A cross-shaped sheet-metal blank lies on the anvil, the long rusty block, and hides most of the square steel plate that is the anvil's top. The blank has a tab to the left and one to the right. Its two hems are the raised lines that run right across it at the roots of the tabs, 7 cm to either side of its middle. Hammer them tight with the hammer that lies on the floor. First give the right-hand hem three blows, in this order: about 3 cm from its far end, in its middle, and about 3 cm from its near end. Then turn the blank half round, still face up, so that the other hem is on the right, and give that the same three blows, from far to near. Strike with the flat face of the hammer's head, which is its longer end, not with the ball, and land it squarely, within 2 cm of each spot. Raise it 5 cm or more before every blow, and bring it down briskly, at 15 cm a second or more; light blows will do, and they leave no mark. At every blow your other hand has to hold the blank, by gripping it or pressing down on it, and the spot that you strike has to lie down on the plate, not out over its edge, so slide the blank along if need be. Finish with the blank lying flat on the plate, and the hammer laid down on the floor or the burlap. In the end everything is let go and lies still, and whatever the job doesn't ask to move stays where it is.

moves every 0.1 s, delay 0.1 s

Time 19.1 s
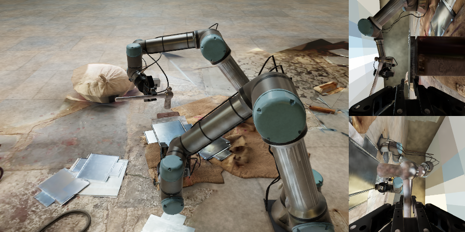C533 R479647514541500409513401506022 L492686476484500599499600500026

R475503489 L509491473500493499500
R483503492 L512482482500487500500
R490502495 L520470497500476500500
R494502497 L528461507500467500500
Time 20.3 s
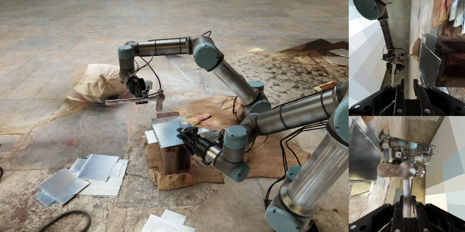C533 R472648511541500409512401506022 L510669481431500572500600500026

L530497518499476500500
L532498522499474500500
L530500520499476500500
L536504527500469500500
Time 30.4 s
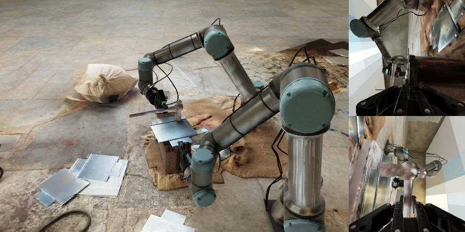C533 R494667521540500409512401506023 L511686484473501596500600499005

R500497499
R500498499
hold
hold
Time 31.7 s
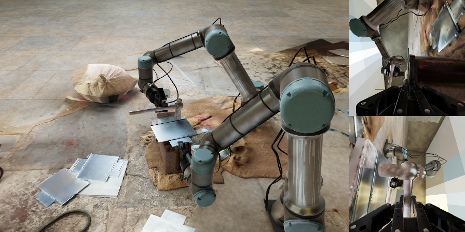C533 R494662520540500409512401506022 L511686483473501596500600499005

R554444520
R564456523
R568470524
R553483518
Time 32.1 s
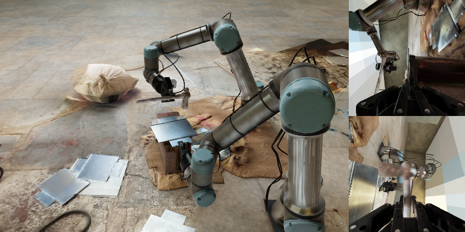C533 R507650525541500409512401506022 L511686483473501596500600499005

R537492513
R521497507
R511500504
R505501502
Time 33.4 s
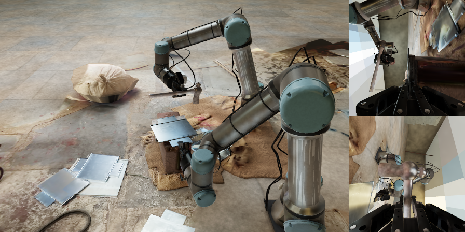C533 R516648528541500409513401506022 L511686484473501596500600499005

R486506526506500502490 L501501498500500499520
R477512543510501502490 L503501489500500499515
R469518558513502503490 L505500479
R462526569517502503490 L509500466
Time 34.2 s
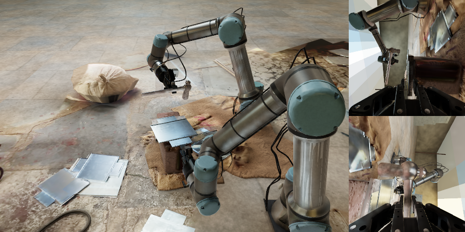C533 R502658554539521410518403485022 L514686472473502596501600499025

R452558578521503504490 L509499469
R452564575521503504490 L506499481
R452569573521503504490 L503500489
R452576570521503504490 L502500494
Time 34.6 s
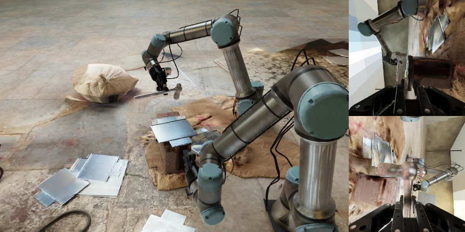C533 R490672572536538415521408468022 L516686465473502596501600499025

R452581568521503504490 L501500497
R453585564520503504490
R454588560520503504490
R459583551517502504490
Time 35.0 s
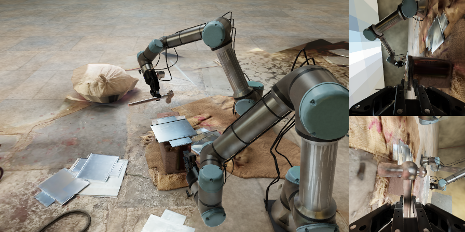C533 R479692588532553422523415452022 L516686464473502596501600499025

R465578543515502503490
R474567531511502502490
R482558521507501501490
R489546514507501502490
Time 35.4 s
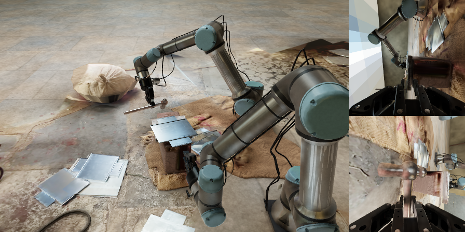C533 R471709597530563428524422442022 L516686464473502596501600499025

R493537510508500503490
R494530512516500506490
R494525515524500509490
R493523517534500513490
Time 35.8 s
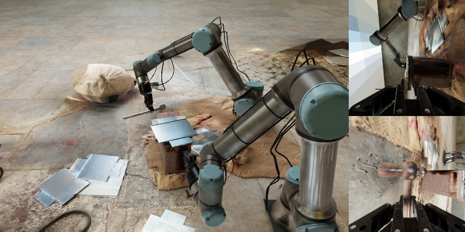C533 R469719600528570434527429435022 L516686464473502596501600499025

R492521520541500517490
R492522519546501519490
R492523518548501520490
R493522515545501519490
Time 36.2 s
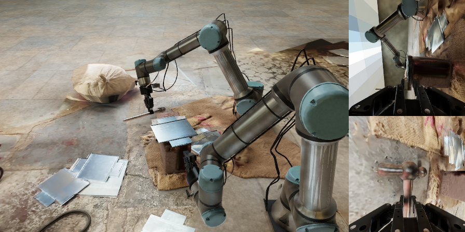C533 R468724604519589458534454418022 L516686464473502596501600499025

R494520511541501518490
R495514507531501514490
R497509504522501510490
R498504502514500506490
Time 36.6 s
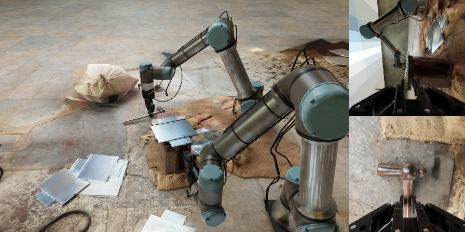C533 R467730608503600494538493408022 L516686464473502596501600499025

R498502501508500504490
R499500500504500502490
hold
hold
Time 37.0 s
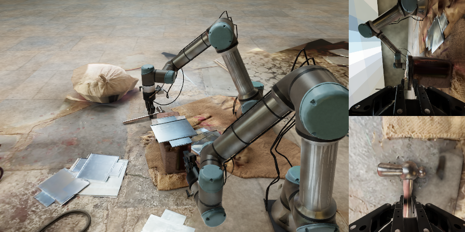C533 R466731608501600500538500408022 L516686464473502596501600499025

hold
hold
hold
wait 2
R500499500500500500526
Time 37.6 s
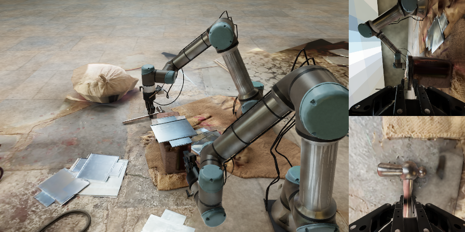C533 R466730608500600500538500407022 L516686464473502596501600499025

R500498500500500500526
R500494501500500500526
R500491501500500500526
R499476501500500500524
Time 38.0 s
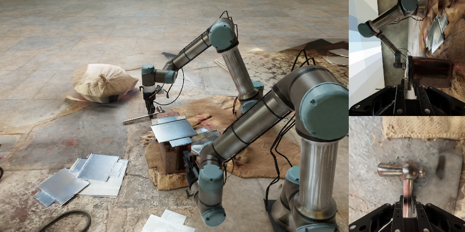C533 R466729608500600500538500407039 L516686464473502596501600499025

R500462500500500500508
R500450500
R500442500
R500450500
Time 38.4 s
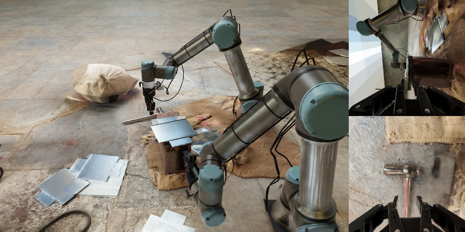C533 R466720608500600500538500407048 L516686464473502596501600499025

R500460500
R500474500
R500485500
R500492500
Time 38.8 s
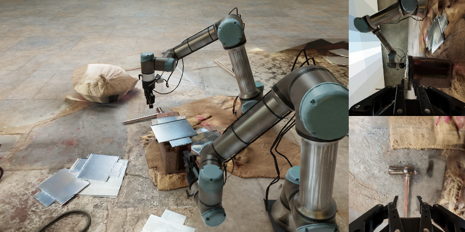C533 R466711608500600500538500407048 L516686464473502596501600499025

R500497500
hold
hold
hold
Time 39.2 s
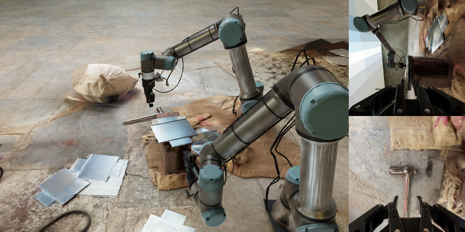C533 R466710608500600500538501407048 L516686464473502596501600499025

hold
hold
hold
hold
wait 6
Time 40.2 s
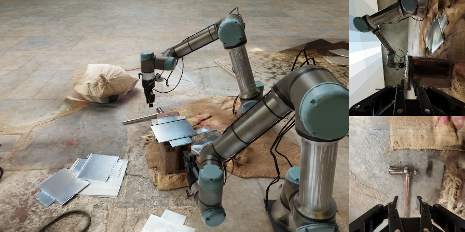C533 R466710608500600500538500407048 L516686464473502596501600499025

hold
hold
hold
hold
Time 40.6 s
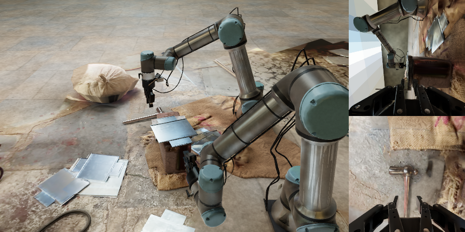C533 R466710608500600500538500407048 L516686464473502596501600499025

hold
hold
hold
hold
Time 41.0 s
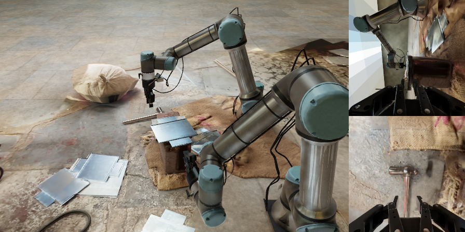C533 R466710608500600500538500407048 L516686464473502596501600499025

hold
hold
hold
hold
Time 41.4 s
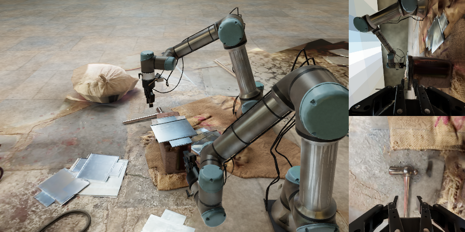C533 R466710608500600500538500407048 L516686464473502596501600499025

done
